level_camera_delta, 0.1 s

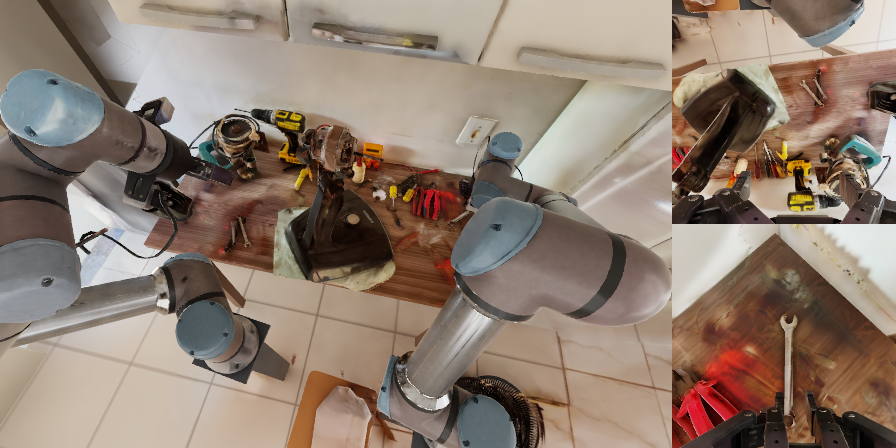R 466 824 565, 12 99 8, 56 0 -83, 23. L -253 475 400, 16 88 45, -94 0 33, 88. Camera 911, 1 86 51, 100 -1 0

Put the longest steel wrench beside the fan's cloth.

R501501505500501500501
